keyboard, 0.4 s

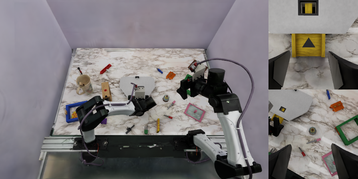R 269 662 395, -41 56 72, 87 0 49, 82. L 32 919 406, -1 70 71, 100 -1 2, 76. Camera 951, 1 87 50, 100 -1 0

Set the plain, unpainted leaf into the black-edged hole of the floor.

L> f2 w9 x1
